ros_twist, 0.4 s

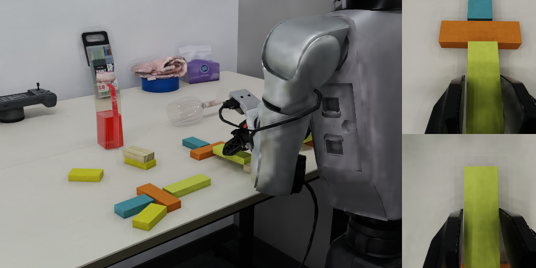R 237 -143 32, -2 57 -82, 100 2 -1, 28. L 271 5 28, 77 3 -63, 4 -100 0, 28. Camera -393 630 386, 73 -60 -34, -63 -77 0

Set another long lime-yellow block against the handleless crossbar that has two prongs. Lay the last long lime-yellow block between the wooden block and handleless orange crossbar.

right_twist: {linear: {x: 0.000, y: -0.005, z: -0.026}, angular: {x: 0.00, y: 0.00, z: 0.00}}
right_gripper: {position: 0.000}
left_twist: {linear: {x: 0.000, y: 0.001, z: -0.015}, angular: {x: 0.00, y: 0.00, z: 0.00}}
left_gripper: {position: 0.000}
